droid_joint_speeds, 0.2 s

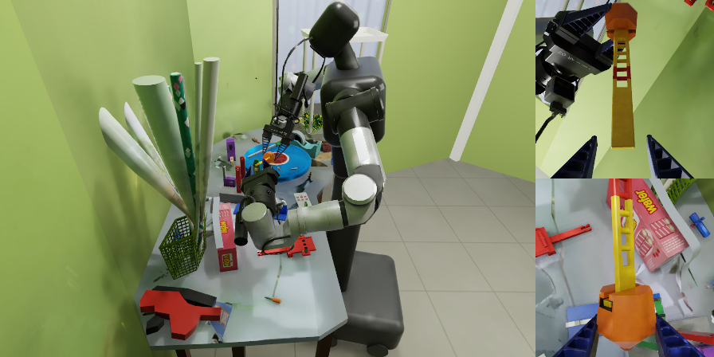R joints -68 -33 55 -137 -51 83 -69, 259 105 273, 24 62 -75, 97 -13 20, 44. L joints 14 61 10 -89 159 88 -15, 266 267 337, 23 -97 3, 85 18 -50, 42. Camera 58 1124 886, 17 -81 -57, -98 -20 0

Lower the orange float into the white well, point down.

[0.00, 0.00, 0.00, 0.00, 0.00, 0.00, 0.00, 1.00, 0.01, -0.09, -0.04, 0.03, 0.02, -0.01, 0.01, 0.59]
